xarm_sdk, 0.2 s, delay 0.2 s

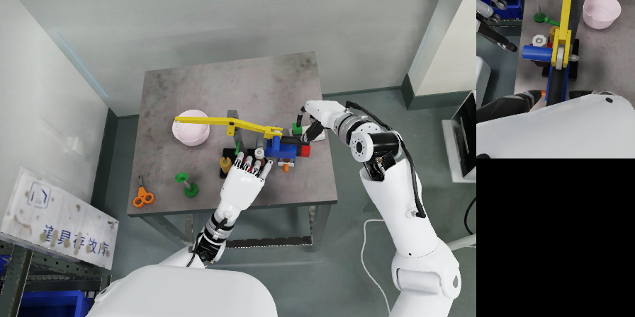R 557 -126 196, -6 72 -69, 99 11 2, 30, tips -39 124 190, -45 172 208, -50 121 152, -70 125 143, -91 130 136. L 481 -56 177, 80 -56 -21, 3 -32 95, 27, tips 21 97 202, 22 160 213, 33 118 159, 55 122 155, 77 127 151. Camera 123 -129 908, 44 18 -88, 9 -98 -15
right.set_servo_cartesian([556.6, -125.7, 196.1, 178.2, -46.0, 97.5])
right.set_gripper_position(270)
right.move_thumb(-39.1, 124.0, 189.7)
right.move_index(-44.7, 172.5, 207.6)
right.move_middle(-50.0, 121.4, 151.9)
right.move_ring(-70.3, 125.1, 143.3)
right.move_little(-91.0, 130.4, 135.8)
left.set_servo_cartesian([481.2, -55.8, 176.9, 102.6, -13.7, 51.9])
left.set_gripper_position(231)
left.move_thumb(21.5, 97.0, 201.7)
left.move_index(22.2, 160.2, 213.5)
left.move_middle(33.0, 118.1, 159.2)
left.move_ring(54.8, 121.7, 154.6)
left.move_little(76.7, 126.8, 151.0)

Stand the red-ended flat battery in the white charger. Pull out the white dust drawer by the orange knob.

right.set_servo_cartesian([559.4, -149.8, 186.5, 176.8, -61.9, 97.4])
right.set_gripper_position(349)
right.move_thumb(-39.2, 123.1, 190.0)
right.move_index(-44.6, 173.6, 207.6)
left.set_servo_cartesian([479.2, -62.0, 153.1, 112.2, -28.2, 48.7])
left.set_gripper_position(284)
left.move_thumb(21.5, 97.6, 201.7)
left.move_index(22.3, 159.5, 213.3)
